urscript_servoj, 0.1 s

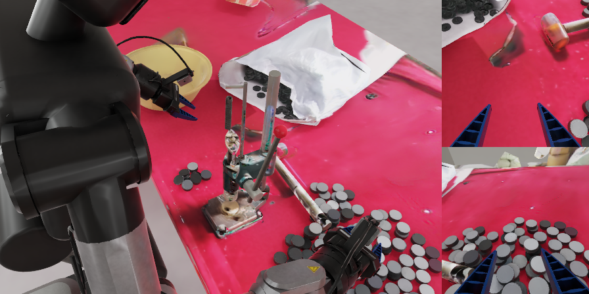R joints -4 -28 -6 -83 92 -26 25, 503 -314 130, 89 28 -35, 28 -96 -4, 55. L joints 22 14 17 -125 -128 -59 -53, 328 291 130, 72 -25 -65, -32 -95 2, 56. Camera 5 -554 863, 32 63 -70, 89 -45 0
servoj([-0.0727, -0.4947, -0.1116, -1.4448, 1.5972, -0.4501, 0.4352]) # right
rq_move(115) # right
servoj([0.3806, 0.2478, 0.2970, -2.1739, -2.2420, -1.0248, -0.9234]) # left
rq_move(114) # left

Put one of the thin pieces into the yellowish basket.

servoj([0.0989, -0.6496, -0.0702, -1.6990, 1.8114, -0.5248, 0.7567]) # right
rq_move(141) # right
servoj([0.3656, 0.3206, 0.1593, -2.2953, -2.4213, -1.2091, -1.0554]) # left
rq_move(139) # left
